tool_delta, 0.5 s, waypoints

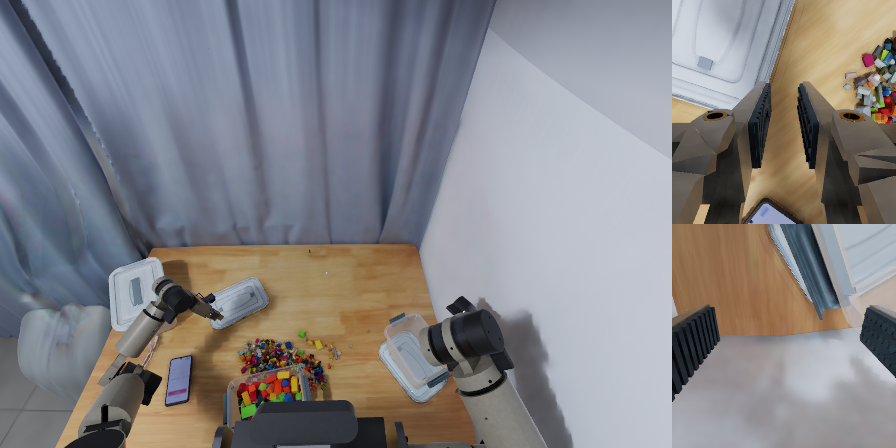R 401 1089 378, -2 100 -1, -1 1 100, 76. L -427 1115 610, 24 95 22, 77 -5 -63, 17. Camera 1258, 1 71 70, 100 -2 0

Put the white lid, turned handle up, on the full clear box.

L558479537492512536499
